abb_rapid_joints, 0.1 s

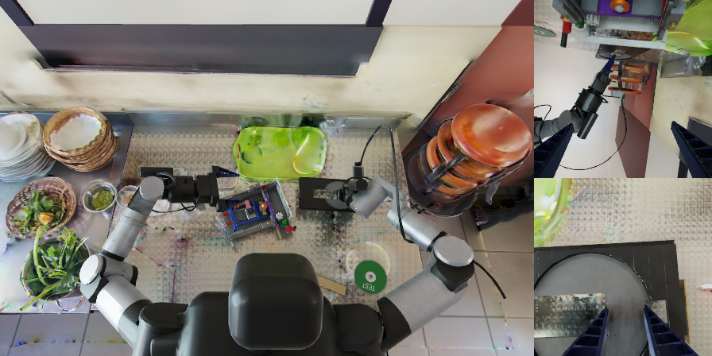R joints -70 -79 76 -99 -69 52 -38, 471 -340 67, 44 -3 -90, -7 -100 0, 36. L joints -39 54 -22 -87 123 62 -28, 439 74 212, 15 -91 -38, 96 22 -15, 102. Camera 44 -2 1171, 41 -2 -91, 0 -100 2
T_ROB_R: MoveAbsJ [-70.1,-78.7,76.1,-98.8,-69.4,51.9,-37.8], vmax, fine, tool0;
T_ROB_R: g_MoveTo 36.4;
T_ROB_L: MoveAbsJ [-38.9,54.5,-22.1,-87.0,123.3,62.0,-28.2], vmax, fine, tool0;
T_ROB_L: g_MoveTo 101.7;

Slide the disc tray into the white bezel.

T_ROB_R: MoveAbsJ [-69.7,-74.0,70.7,-92.3,-75.2,50.0,-58.8], vmax, fine, tool0;
T_ROB_R: g_MoveTo 0.0;
T_ROB_L: g_MoveTo 103.1;
